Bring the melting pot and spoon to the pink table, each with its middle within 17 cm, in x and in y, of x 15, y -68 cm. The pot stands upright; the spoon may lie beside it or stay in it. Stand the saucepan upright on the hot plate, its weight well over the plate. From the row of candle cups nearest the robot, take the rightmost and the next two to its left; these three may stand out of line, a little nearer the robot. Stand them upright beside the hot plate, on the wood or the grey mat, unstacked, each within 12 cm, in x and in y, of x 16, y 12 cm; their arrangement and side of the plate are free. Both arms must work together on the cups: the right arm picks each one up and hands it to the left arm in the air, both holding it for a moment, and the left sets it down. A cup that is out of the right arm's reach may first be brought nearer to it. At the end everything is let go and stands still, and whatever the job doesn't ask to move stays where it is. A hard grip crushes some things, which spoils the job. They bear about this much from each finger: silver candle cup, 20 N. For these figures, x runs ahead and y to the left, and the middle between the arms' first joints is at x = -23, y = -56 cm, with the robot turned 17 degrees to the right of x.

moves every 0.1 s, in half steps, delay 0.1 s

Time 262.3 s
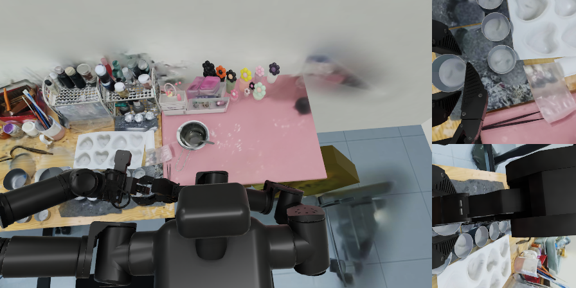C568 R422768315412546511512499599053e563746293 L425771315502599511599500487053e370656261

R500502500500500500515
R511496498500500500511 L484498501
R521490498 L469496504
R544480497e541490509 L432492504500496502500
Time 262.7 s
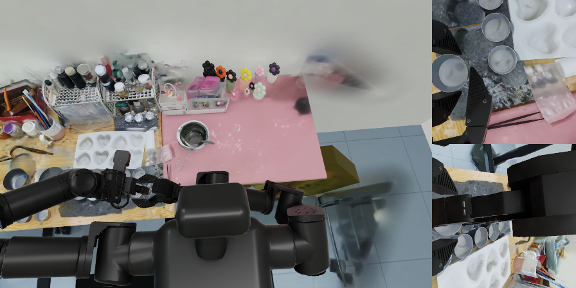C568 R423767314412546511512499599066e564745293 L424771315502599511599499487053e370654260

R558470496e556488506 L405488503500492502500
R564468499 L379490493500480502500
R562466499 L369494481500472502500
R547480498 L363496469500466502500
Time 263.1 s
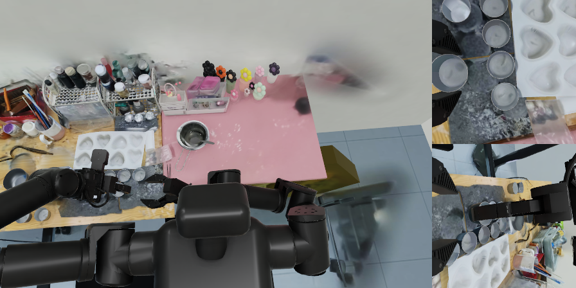C568 R434761313412546511512499599066e573744294 L405769314502599511600499495053e374645253

R531486500 L364498466500462502500
R516496501 L360498465500462502500
R505500503 L360498465500462502500
L358498464500462502500
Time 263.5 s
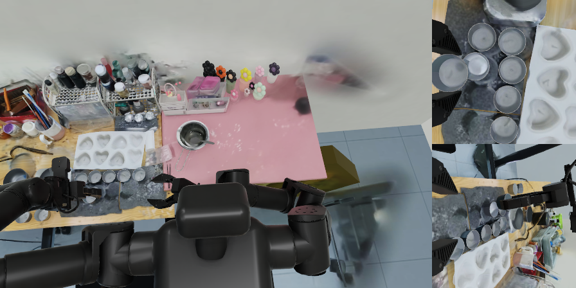C568 R439758313412546511512499599066e579742293 L378768308499599511598499521053e378639246

L362498465500462502500
L360498465500462502500
L363498463500464502500
L363500461498464502500e487518524
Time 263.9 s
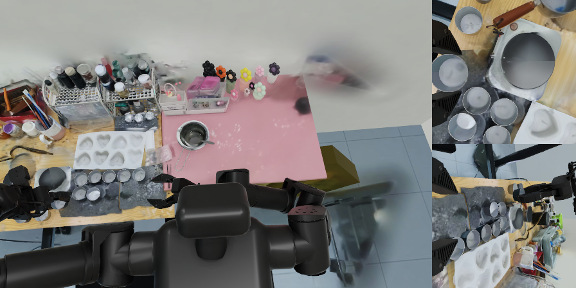C568 R440759313412546511512499599066e579742293 L346768301495599510587499549053e377640246

L363500461498464502500e481526531
L361500461498464502500
L361498461500464502500
L361502469500468502500
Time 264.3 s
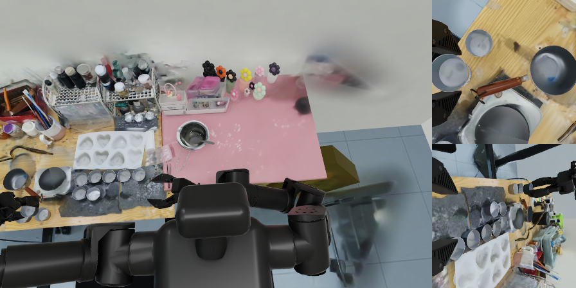C568 R440759313412546511512499599066e579742293 L322768294493599508574499567053e373647251

L362504475500472502500
L384520488500480502500
L405532496499488504500
L446550503
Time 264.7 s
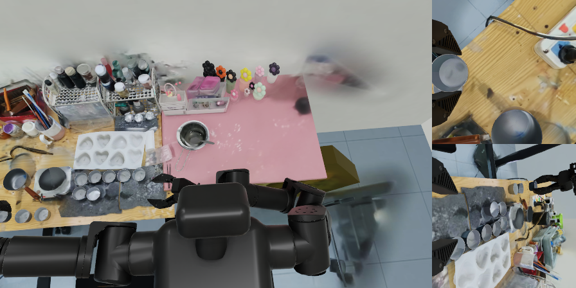C568 R440759313412546511512499599066e579742293 L296772290492600506562501579053e367667259

L475562503
L495558503
L500550502
L500532500
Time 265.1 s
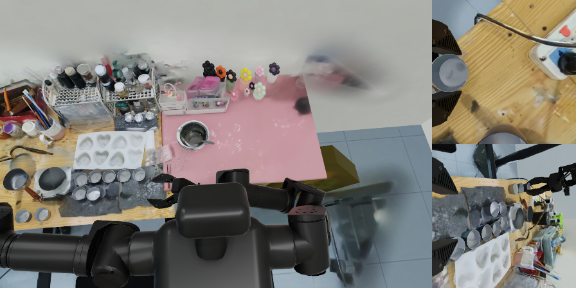C568 R440759313412546511512499599066e579742293 L293783290491599507560500580053e366681263

L501520496
L499508496498500500514
L498504498500502500511
L500502498500500500508
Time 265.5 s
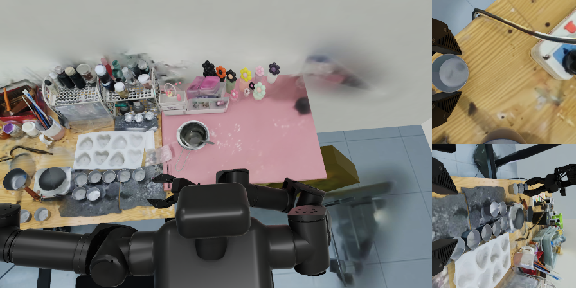C568 R440759313412546511512499599066e579742293 L293786290491599507561500580059e366684265

L500500498
hold
hold
hold
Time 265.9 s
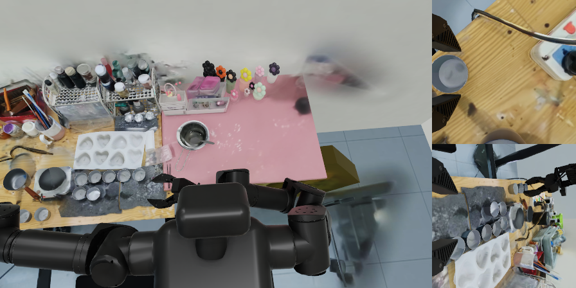C568 R440759313412546511512499599066e579742293 L293786290491599507560500580063e366683265

hold
L502484498
L502470498
L504450509
L507456508
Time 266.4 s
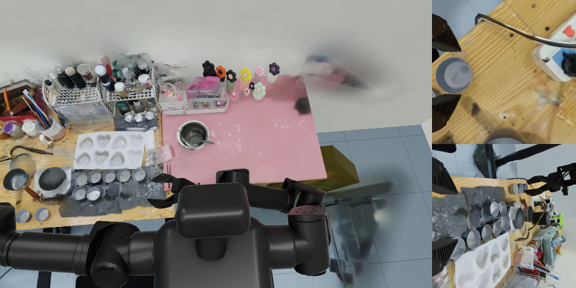C568 R440759313412546511512499599066e579742293 L293782289491599506560501580063e366680263

L507440508
L528434524500498500500
L542432545498498500500
L564448575499498496491
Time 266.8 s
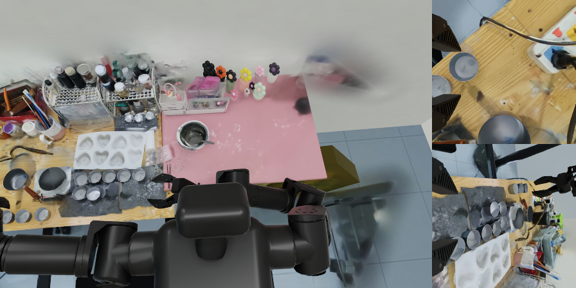C568 R440759313412546511512499599066e579742293 L297770293491599506559501580063e366668260

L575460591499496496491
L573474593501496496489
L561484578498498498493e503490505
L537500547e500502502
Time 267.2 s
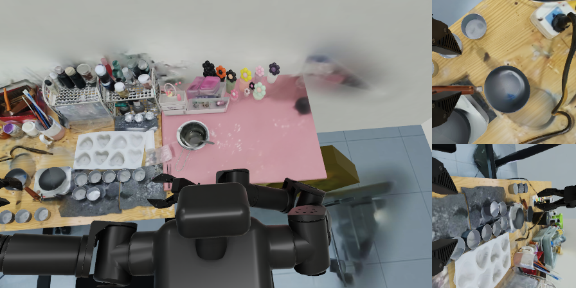C568 R440759313412546511512499599066e579742293 L311763310493600504556501583054e368660261

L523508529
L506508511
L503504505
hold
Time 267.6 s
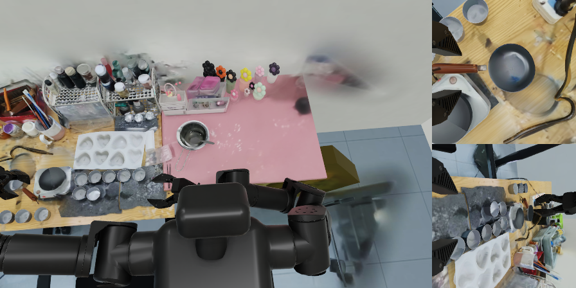C568 R440759313412546511512499599066e579742293 L315764315494600504557500582051e368661262

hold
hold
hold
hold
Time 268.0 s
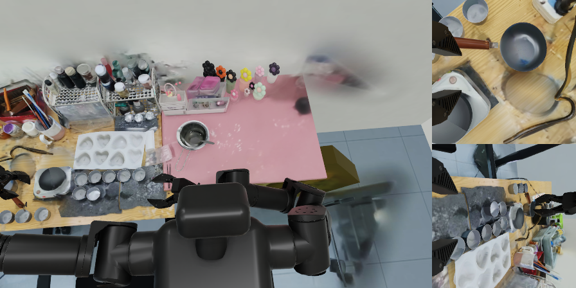C568 R440759313412546511512499599066e579742293 L315765315494600504557500582051e368661262

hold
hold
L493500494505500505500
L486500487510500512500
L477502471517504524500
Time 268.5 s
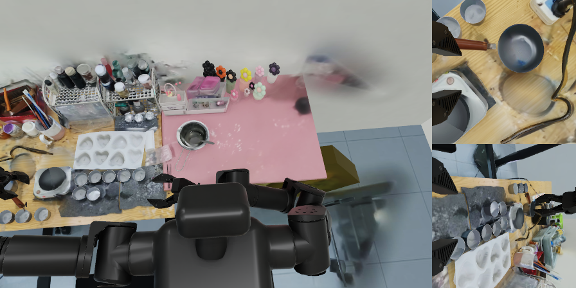C568 R440759313412546511512499599066e579742293 L313764315490599507556500583051e369659259

L471504461524506534500
L477514452524506532500
L485524456521504529500
L492526468513502517500
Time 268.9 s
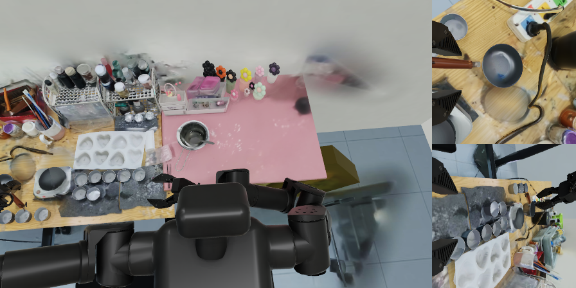C568 R440759313412546511512499599066e579742293 L305764309467591524559500580051e372650246

L502524480507502506500
L499510496
L504506499
hold
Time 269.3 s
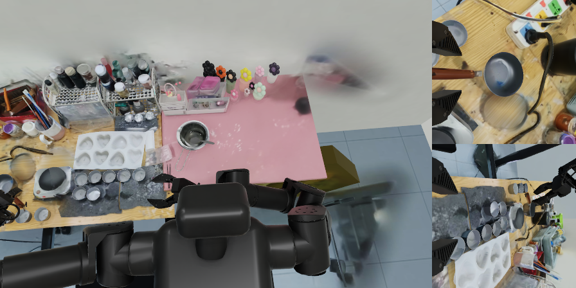C568 R440759313412546511512499599066e579742293 L305768305462588528560500580051e372650242

hold
hold
L497510505500502500493
L492518507500502500493
L483532511500500502487
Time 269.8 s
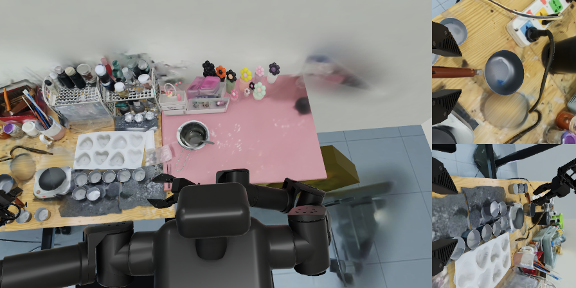C568 R440759313412546511512499599066e579742293 L305769306463588529561500580048e372651243

L478540516500500502490
L481540514500500500493
L480532510
L487520505
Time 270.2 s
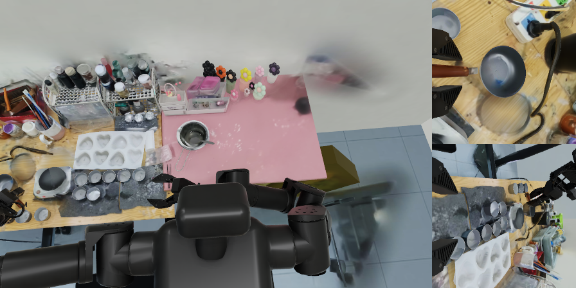C568 R440759313412546511512499599066e579742293 L302777308462588529561500580037e369658246

L493512503
L493504503500502500464
L496504501500502500464
L496500499500500502474
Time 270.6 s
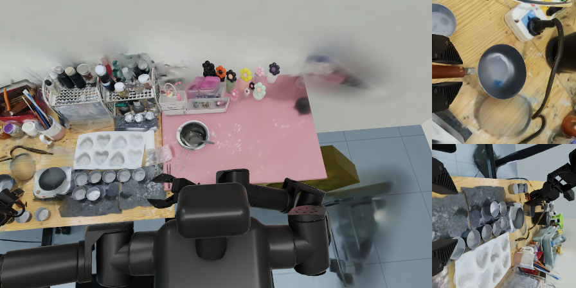C568 R440759313412546511512499599066e579742293 L300779309463588529561500579023e368661247

L498500500500500500483
L498500500500500500482
L498500500500500500482
hold
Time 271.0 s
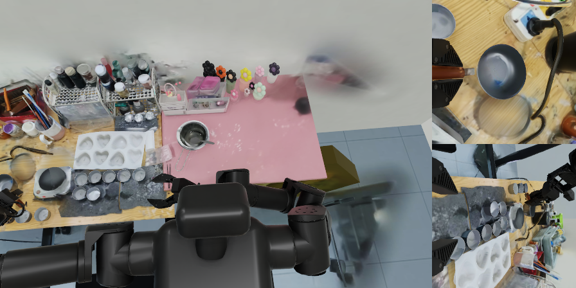C568 R440759313412546511512499599066e579742293 L300779309463588529561500579019e368661247

L498486500
L498472500
L500440502
L503420505
L524422511
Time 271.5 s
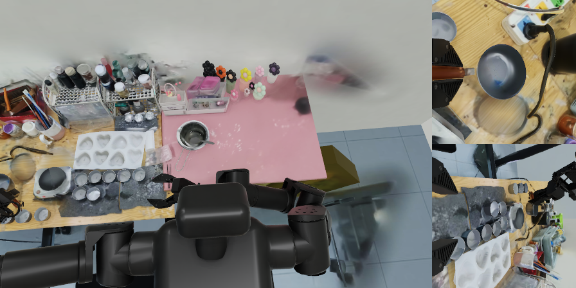C568 R440759313412546511512499599066e579742293 L300772308463588528561500579019e370656245

L547436512
L590466517
L618482523
L642498525
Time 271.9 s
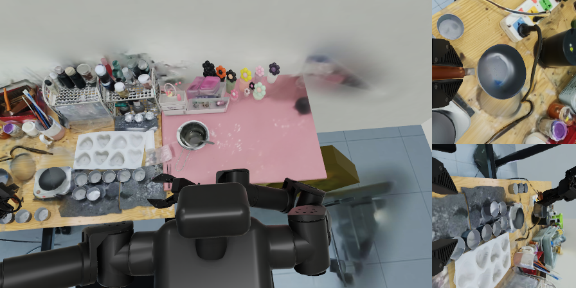C568 R440759313412546511512499599066e579742293 L311761310461588528561501580019e375645241

L645502522
L636504522
L628508521
L595514516e496502509
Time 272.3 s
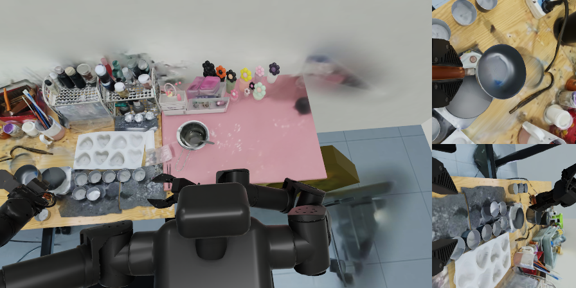C568 R440759313412546511512499599066e579742293 L338762314462588528561501580019e378641238

L563520511e490508516
L530520504
L514514503
L500506500500500500527
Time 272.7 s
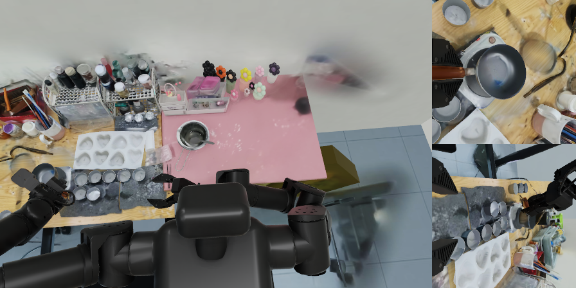C568 R440759313412546511512499599066e579742293 L349765316463588529561500579019e377643239

L500504498500500500527
L500502498498500500523
L500502500498500500510
hold
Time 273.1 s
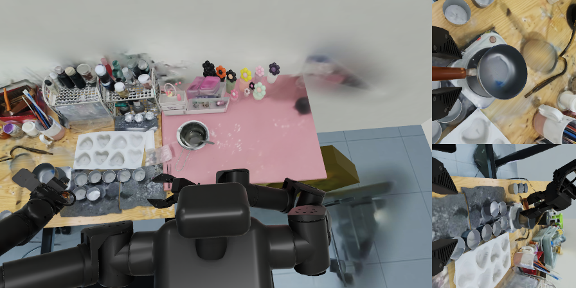C568 R440759313412546511512499599066e579742293 L349765316463588529561500579043e376643239

hold
hold
L503490496
L508480491
L519458488502500500508
